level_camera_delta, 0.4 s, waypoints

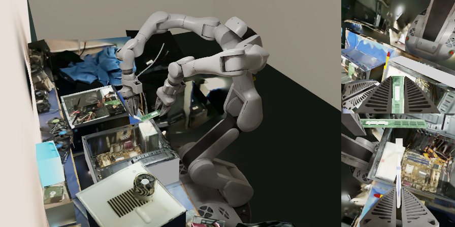R -204 1118 1625, 8 98 -18, -77 -5 -64, 11. L -59 1060 1566, -30 91 27, 58 41 -71, 29. Camera 1343, 0 56 83, 100 0 0

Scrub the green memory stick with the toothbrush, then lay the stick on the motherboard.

R519483466499500500489 L499499501500501501491
